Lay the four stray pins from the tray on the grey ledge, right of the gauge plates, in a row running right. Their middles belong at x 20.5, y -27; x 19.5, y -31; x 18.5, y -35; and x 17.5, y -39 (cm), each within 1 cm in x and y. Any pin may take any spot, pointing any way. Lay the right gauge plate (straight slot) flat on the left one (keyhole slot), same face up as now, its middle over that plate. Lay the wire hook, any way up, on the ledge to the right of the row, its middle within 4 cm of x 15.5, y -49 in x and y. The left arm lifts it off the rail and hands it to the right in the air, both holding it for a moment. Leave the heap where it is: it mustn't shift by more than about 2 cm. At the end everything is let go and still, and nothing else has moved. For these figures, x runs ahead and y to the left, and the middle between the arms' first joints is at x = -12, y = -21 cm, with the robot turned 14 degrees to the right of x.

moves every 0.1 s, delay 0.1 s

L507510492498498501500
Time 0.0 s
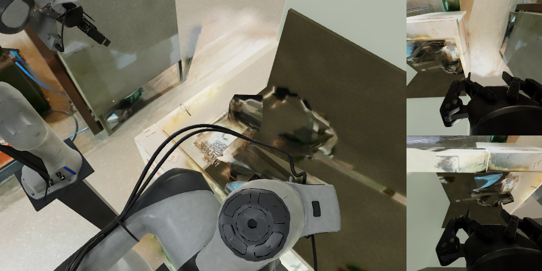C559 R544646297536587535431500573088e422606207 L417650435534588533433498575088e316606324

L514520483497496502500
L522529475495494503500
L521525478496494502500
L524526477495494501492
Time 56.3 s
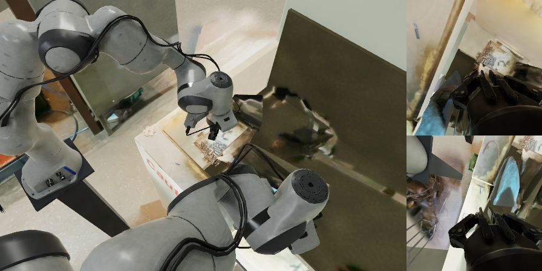C559 R547705294500600500546500589022e460579240 L510745399497600504527497596020e420606384

L519544526499502504500
L521547529499502504500
L516540524498502503500
L517543525498502503500
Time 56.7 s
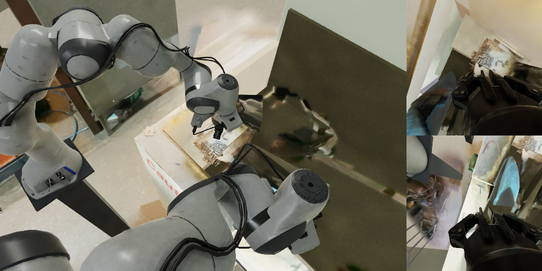C559 R547705294500600500546500589022e460579240 L515754405495600504527497596020e427616388

L517545527498501503500
L519548530499501504500
L515541525499501504500
L515544526499502503500
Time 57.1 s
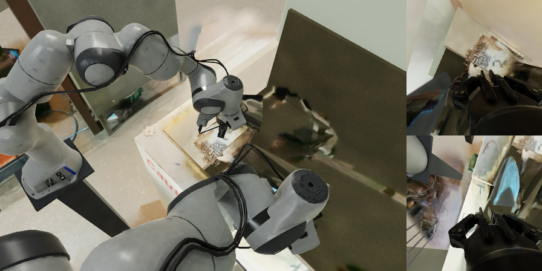C559 R547705294500600500546500589022e460579240 L519762411494600504526497596020e431624390

L515546527499502503500
L516550531498502503500
L512543526498501503500
L512546527498501502500
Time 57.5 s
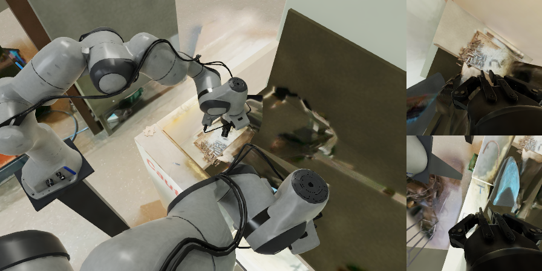C559 R547705294500600500546500589022e460579240 L523770417493600505527497596020e434634392

L511546527498501502500
L510546527498501502500
L509544525498501502500
L505536518498501502500
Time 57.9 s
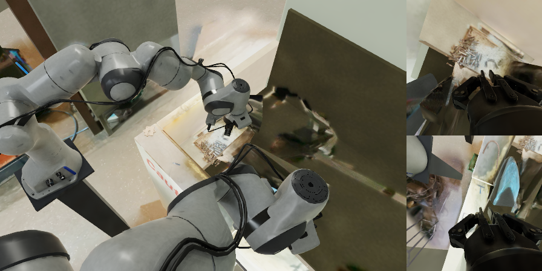C559 R547705294500600500546500589022e460579240 L527779424493600505526497596020e437646395

L503535513498501502500
L500532509498501502500
L499531507498501502500
L497530506498501502500
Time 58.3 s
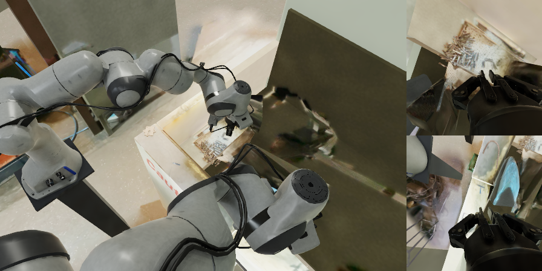C559 R547705294500600500546500589022e460579240 L529784427493600505526497596020e437654396

L496529505498502502500
L495528504498502502500
L495527504498501502500
L495526504498501502500
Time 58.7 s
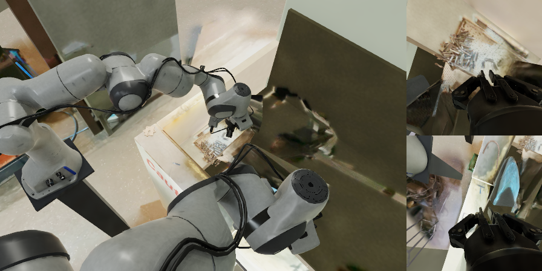C559 R547705294500600500546500589022e460579240 L529788427493600505527497596020e438658396

L495524504498501502500
L495521503498501503500
L494518503498501503500
L494516502498501502500
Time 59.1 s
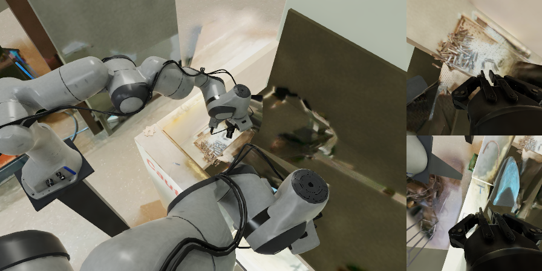C559 R547705294500600500546500589022e460579240 L530790428493600505526497596020e438661396

L494516502498502502500
L493516501498502502500
L493516501498501502500
L493516501498501502500
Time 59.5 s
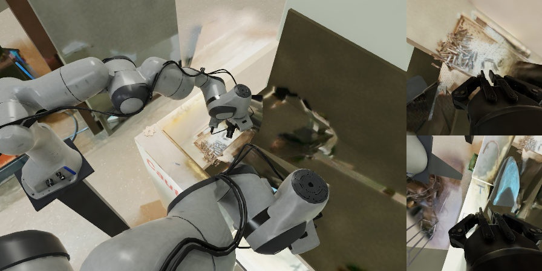C559 R547705294500600500546500589022e460579240 L530790428493600505527497596020e438662396

L493516501498501502500
L493516501498501502500
L493516501498501502500
L493516501498501502500
L494515501
L496511502
L498505502
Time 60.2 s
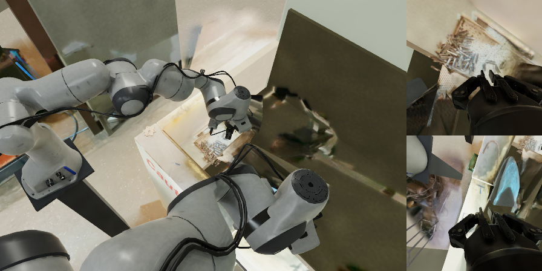C559 R547705294500600500546500589022e460579240 L528793428491599505528498596020e438664396

hold
L501497501
L501496499
L501496498
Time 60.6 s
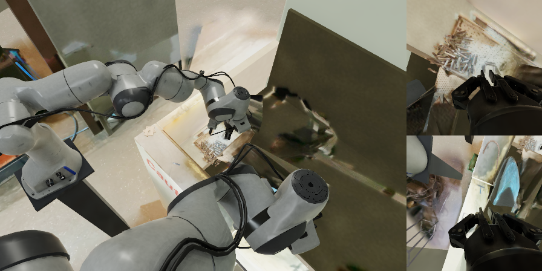C559 R547705294500600500546500589022e460579240 L528795429491599505528498596020e437666396

L500497497
L500497497
L500498497
L500497497
L500497497
L500497497
L500497496
L499500497
L499503497
L499504497
L499506497
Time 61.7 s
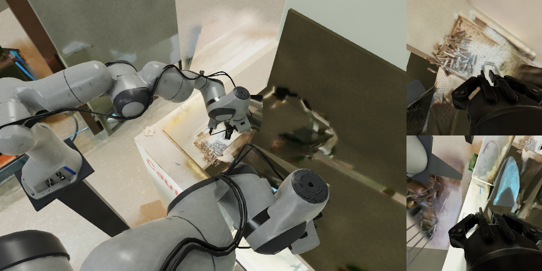C559 R547705294500600500546500589022e460579240 L528796429491599505528498596020e437667396

L500507497
L501506497
L501506498
L501506498
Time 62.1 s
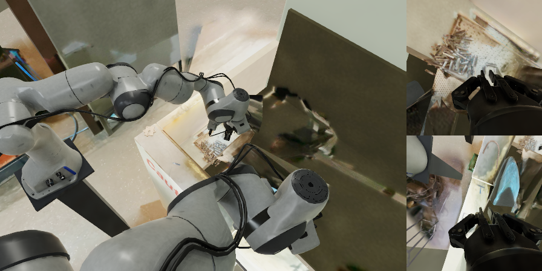C559 R547705294500600500546500589022e460579240 L527798429491599505528498596020e437669396

L501504497
L501503497
L501502497
L501502497
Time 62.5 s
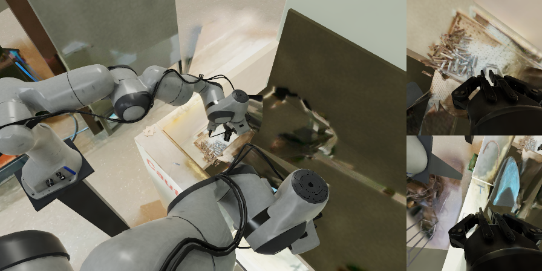C559 R547705294500600500546500589022e460579240 L527800429491599505528498596020e437671396

L501502497
L501504497
L501505497
L500500500500500500500
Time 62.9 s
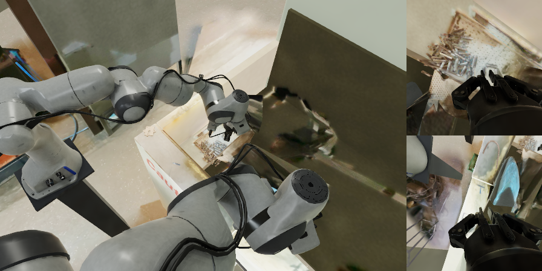C559 R547705294500600500546500589022e460579240 L527800429491599505528498596020e437672396

hold
hold
hold
L500500500500500500480
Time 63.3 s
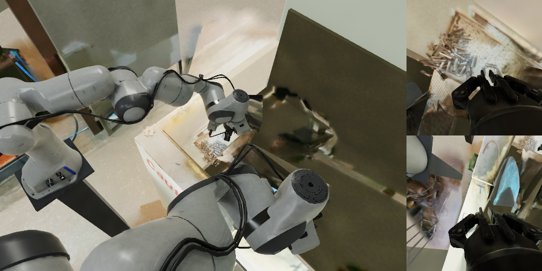C559 R547705294500600500546500589022e460579240 L528800430491599504528498596020e437672396

L500500499500500500480
L499500499500500500484
L499500500500500500494
hold
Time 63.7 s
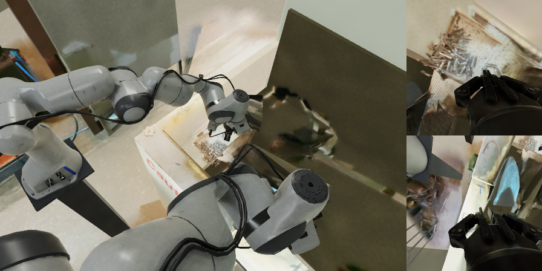C559 R547705294500600500546500589022e460579240 L528800430491599504528498596005e437672396

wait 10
L500477496
L500454492
L493436480
L485423469
L482438470
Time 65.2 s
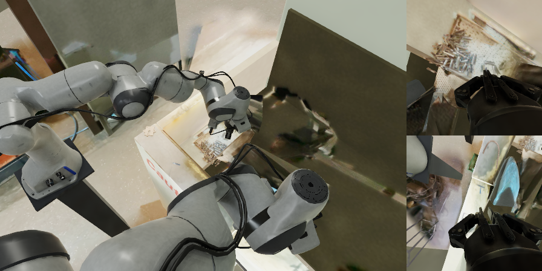C559 R547705294500600500546500589022e460579240 L529793429492600505529498596005e437664396

L473439463500497502496
L467440458500497501496
L462438453500497500496
L468449462
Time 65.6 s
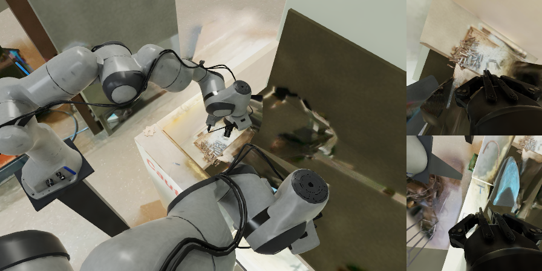C559 R547705294500600500546500589022e460579240 L524776419491599504528498596005e436642393

L466445460500497500496
L464442458500497500496
L462438453499496500496
L469449462500497499496
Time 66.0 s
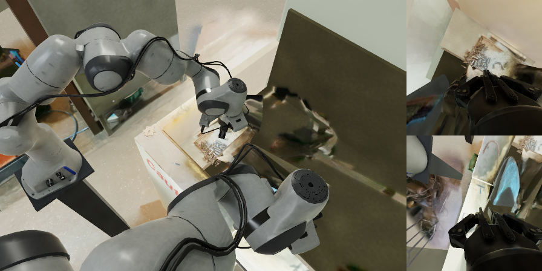C559 R547705294500600500546500589022e460579240 L518764411490599504527499596005e432627390

L468446461500497499496
L466444459500497499496
L463441453500497499496
L460437448500497499496
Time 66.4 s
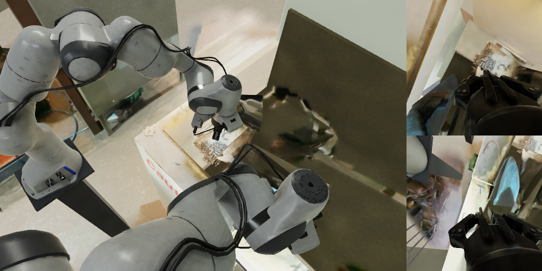C559 R547705294500600500546500589022e460579240 L510750400489599502525500597005e424611385

L467450460501497499496
L467459463
L467467464
L466471461
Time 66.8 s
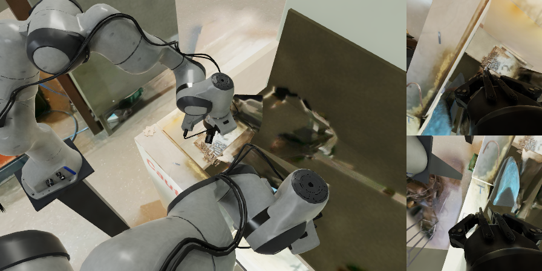C559 R547705294500600500546500589022e460579240 L503739390490599502523500597005e416601380

L473476468
L474480465501498499496
L473484463501497498496
L470487457501497498496
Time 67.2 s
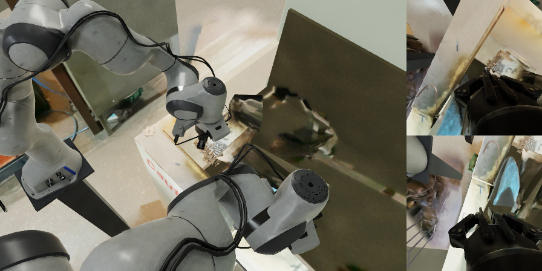C559 R547705294500600500546500589022e460579240 L495734380488599502522501597005e410595376

L477488465501498498496
L476490464501498498496
L476492463501498497496
L475495462501498497496
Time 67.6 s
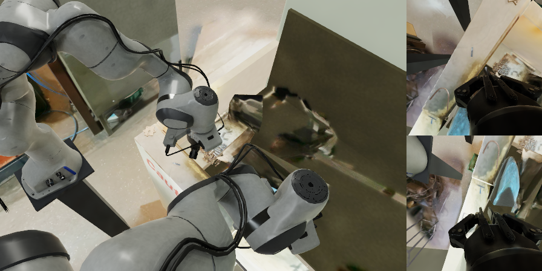C559 R547705294500600500546500589022e460579240 L488734371488599501521501598005e407592373

L478495466501498497496
L483499472501498497496
L488503479501498497496
L491505483501499497496
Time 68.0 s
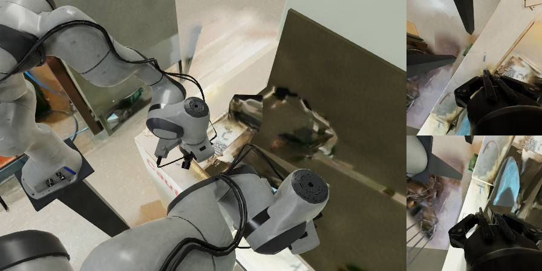C559 R547705294500600500546500589022e460579240 L483736363488599501520501598005e405590371

L493506485
L495505486
L498503488
L500504489
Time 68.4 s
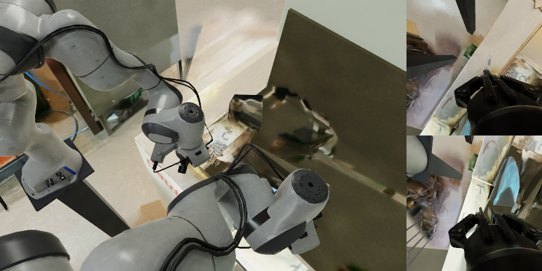C559 R547705294500600500546500589022e460579240 L479739360488599501519501598005e405590370

L502505491
L502507492
L503509492
L503507493
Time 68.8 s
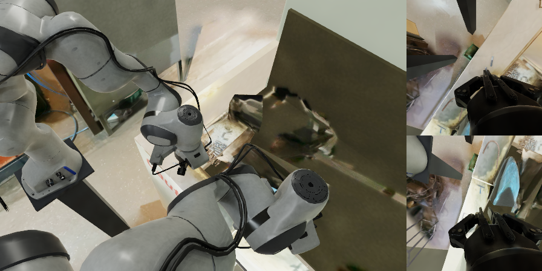C559 R547705294500600500546500589022e460579240 L479740360488599500519502598005e406591370

L504504494
L504501495502500498496
L505499495502500498496
L505498495502500498496
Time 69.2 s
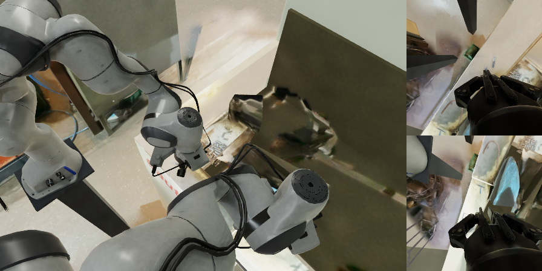C559 R547705294500600500546500589022e460579240 L479742359488599500519502598005e407592370

L505498495502501498496
L505498495502501498496
L505498495502501498496
L505498495502501498496
L505498495502501498496
L505498495
L504498497
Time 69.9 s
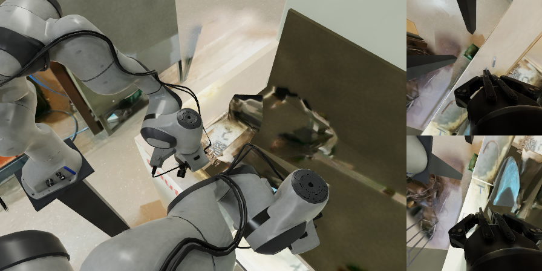C559 R547705294500600500546500589022e460579240 L479742359489599501519501598005e407592370

L503498499
L502498500
L502499501
L501499501
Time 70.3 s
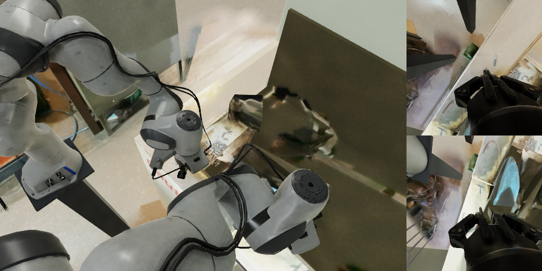C559 R547705294500600500546500589022e460579240 L480742358490599502520500598005e407592369

L501499501
L501499501
L501499501
L501499501
L501499501
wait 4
L500499501500500500516
L500499501500500500516
L500499501500500500515
L500499501500500500505
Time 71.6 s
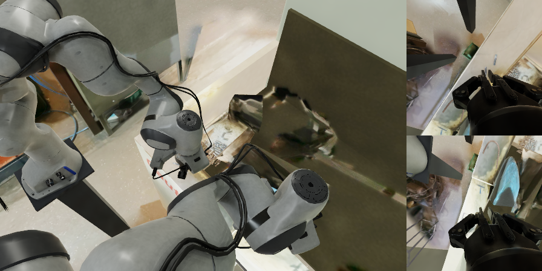C559 R547705294500600500546500589022e460579240 L480742358490599502520500598018e407592369

hold
hold
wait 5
L504481507
L509462514501499499500
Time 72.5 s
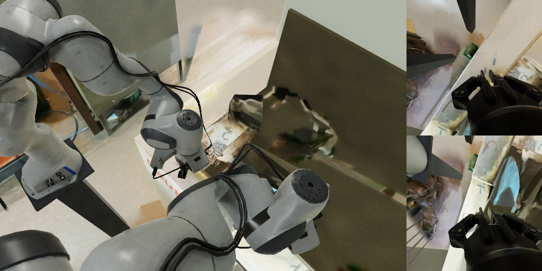C559 R547705294500600500546500589022e460579240 L480742358490599502519500598021e407592370

L517463526
L521470534
L523483538501500501500
L517495530
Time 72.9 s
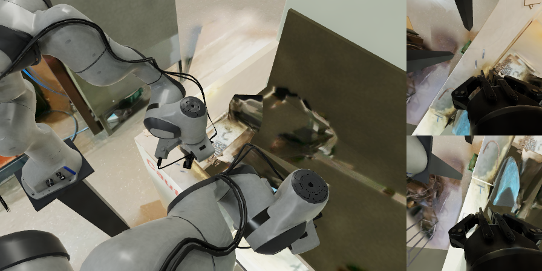C559 R547705294500600500546500589022e460579240 L486733365493600504517498598021e403589371

L518502530500500502500
L521507531
L526509536500501502500
L522510530
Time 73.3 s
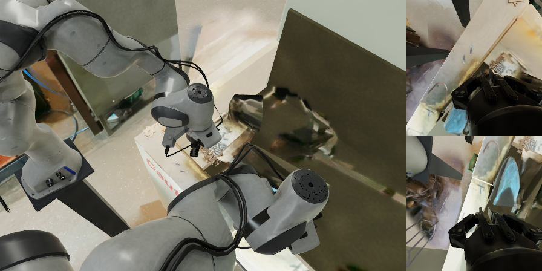C559 R547705294500600500546500589022e460579240 L493730376494600504515497599021e405591374

L523514531501501502500
L524518531
L526521535501501502500
L522520528
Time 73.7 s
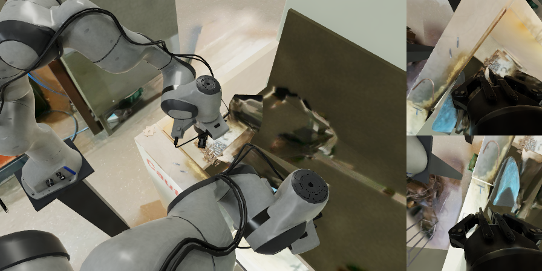C559 R547705294500600500546500589022e460579240 L499732386495600506514495599021e409594377

L521525529
L522529529500501502500
L523533532
L520529526
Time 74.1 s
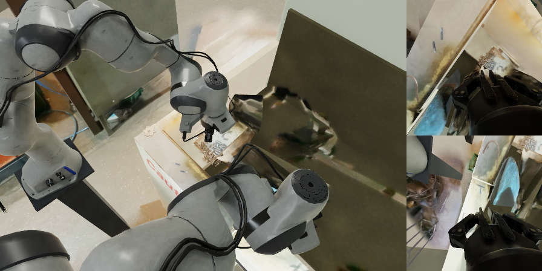C559 R547705294500600500546500589022e460579240 L505738394495600506513494599021e415600381

L520533526500501501500
L521536527
L523539529501501501500
L521535524
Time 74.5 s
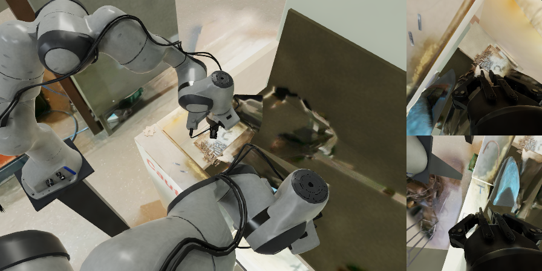C559 R547705294500600500546500589022e460579240 L509745402494600507512494599021e421607384

L522537525
L523538526501502500500
L525541530
L521535525
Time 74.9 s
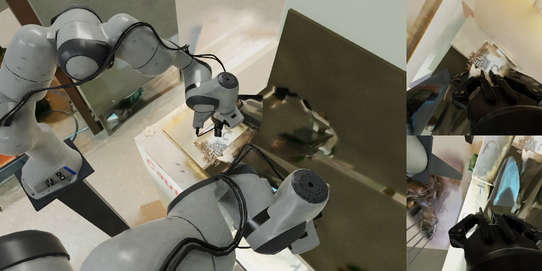C559 R547705294500600500546500589022e460579240 L514753409494600507511493599021e426615387

L521537526501502499500
L522539527
L525541530501501499500
L521536525
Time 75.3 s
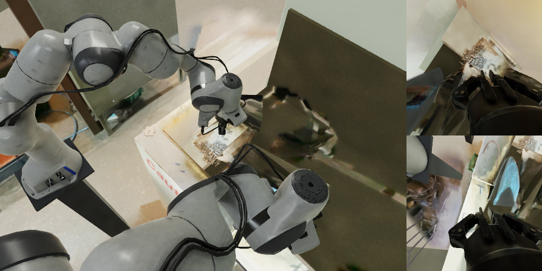C559 R547705294500600500546500589022e460579240 L519761416495600508510492599021e431624390

L521539526
L521541527
L522543530501502500500
L517538524
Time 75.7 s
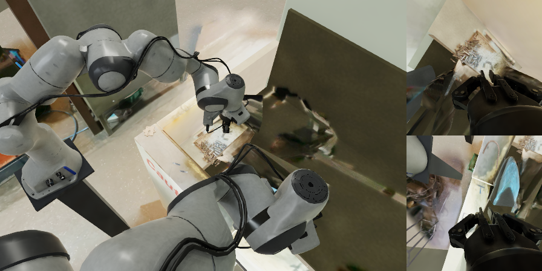C559 R547705294500600500546500589022e460579240 L523768423496600509509492599021e434633393

L515540524
L514541523
L514540523
L513539522
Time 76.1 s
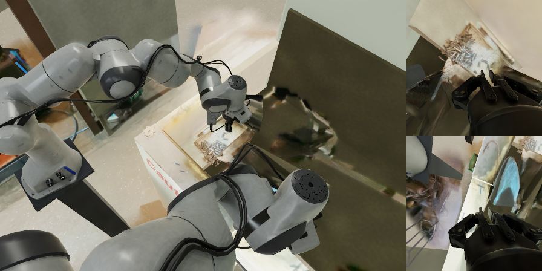C559 R547705294500600500546500589022e460579240 L528778431497599509509491599021e436645396

L510531515
L508529508
L505527503
L504525500
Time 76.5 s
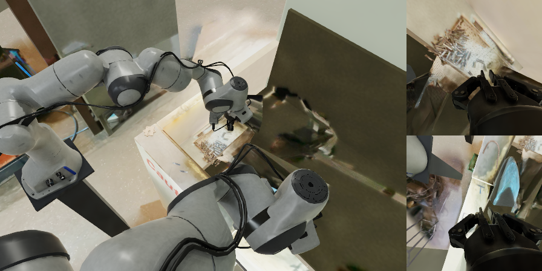C559 R547705294500600500546500589022e460579240 L530785436497599510508490599021e437655398

L502524499
L502522498
L501521498
L501520497
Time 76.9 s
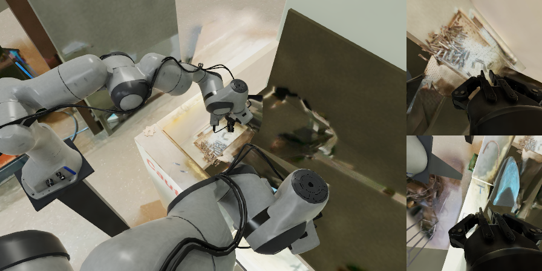C559 R547705294500600500546500589022e460579240 L530788436497599510508490599021e437660398

L500519497
L500518496
L500515496
L500512495
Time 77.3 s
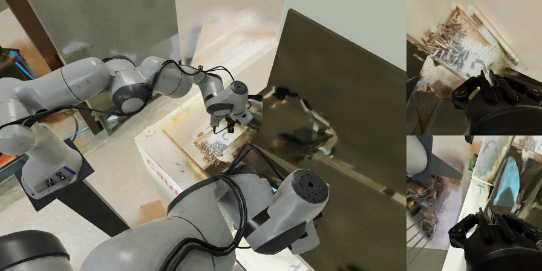C559 R547705294500600500546500589022e460579240 L531791437497599510508490599021e437663398

L499510495499502502500
L499509494499502502500
L498509494499503502500
L498509494499503502500
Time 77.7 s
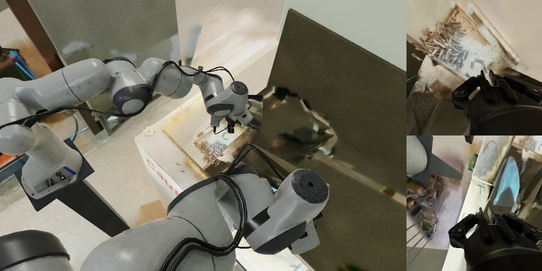C559 R547705294500600500546500589022e460579240 L531791437497599510508490599021e437665398

L498509494499503502500
L498509494499502502500
L498509494499502502500
L498509494499502502500
L498509494499502502500
L498509494499502502500
L498509494
L499507496
L500503498
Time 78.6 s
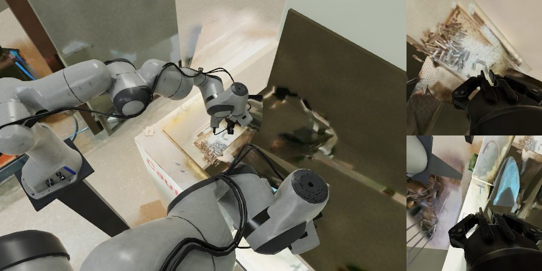C559 R547705294500600500546500589022e460579240 L530794436496600509510491599021e437666397

hold
hold
hold
hold
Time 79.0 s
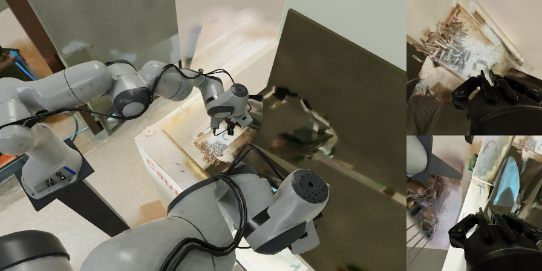C559 R547705294500600500546500589022e460579240 L531794436496599509510491599021e437667397

hold
hold
hold
hold
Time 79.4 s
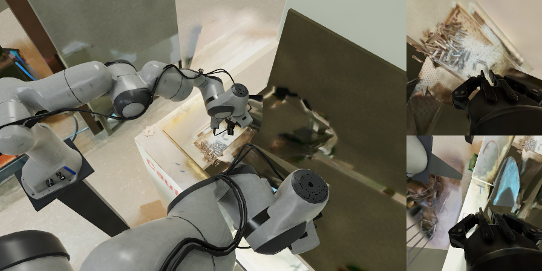C559 R547705294500600500546500589022e460579240 L531794436496599509510491599021e437667397

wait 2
L500503501
L500506501
L500507501
L500510501
L501511501
